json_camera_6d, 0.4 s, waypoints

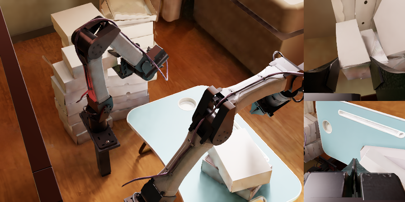R 331 29 1265, -9 25 96, 56 82 -15, 0. L -152 -168 1547, -59 -43 68, 9 80 59, 63. Camera 1341, 0 -72 -69
{"right": {"position": [0.331, 0.029, 1.265], "rotation": [0.825, -0.522, 0.214, 0.557, 0.816, -0.154], "gripper": 0.000}, "left": {"position": [-0.152, -0.168, 1.547], "rotation": [0.802, -0.411, 0.433, 0.094, 0.803, 0.588], "gripper": 0.063}}

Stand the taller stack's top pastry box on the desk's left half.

{"right": {"position": [0.331, 0.029, 1.265], "rotation": [0.825, -0.522, 0.214, 0.557, 0.817, -0.153], "gripper": 0.000}, "left": {"position": [-0.143, -0.195, 1.521], "rotation": [0.802, -0.414, 0.430, 0.097, 0.802, 0.590], "gripper": 0.059}}
